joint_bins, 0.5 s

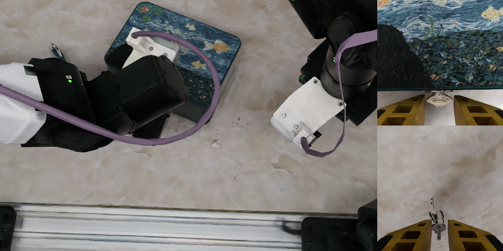R joints 30 70 49 -66 11 -105, 184 -240 103, 14 -15 -98, 71 70 -1, 12. L joints -68 89 46 -20 -24 -38, 190 19 63, 53 -23 -82, -40 -92 -1, 23. Camera -104 -49 709, 37 1 -93, 4 -100 0

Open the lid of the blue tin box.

128 128 128 128 128 128 0 142 135 181 73 143 137 57
